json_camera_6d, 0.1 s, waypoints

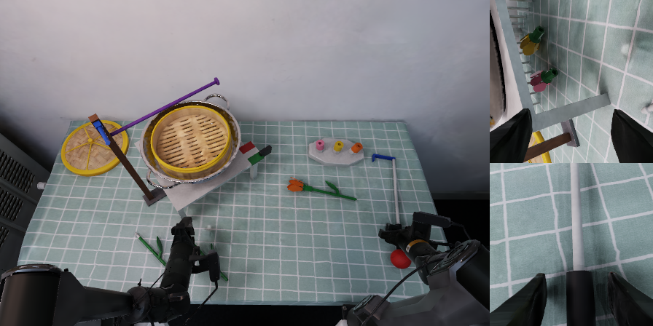R 444 192 843, 14 -14 98, 97 20 -12, 44. L -147 179 767, -1 -44 90, 3 90 44, 59. Camera 849, 0 -50 -87
{"right": {"position": [0.444, 0.192, 0.843], "rotation": [0.179, -0.970, -0.163, 0.973, 0.199, -0.116], "gripper": 0.044}, "left": {"position": [-0.147, 0.179, 0.767], "rotation": [1.000, -0.030, -0.005, 0.029, 0.899, 0.437], "gripper": 0.059}}

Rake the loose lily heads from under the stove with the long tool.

{"right": {"position": [0.446, 0.187, 0.843], "rotation": [0.165, -0.969, -0.182, 0.975, 0.188, -0.117], "gripper": 0.044}, "left": {"position": [-0.146, 0.179, 0.767], "rotation": [1.000, -0.028, -0.006, 0.028, 0.900, 0.436], "gripper": 0.060}}
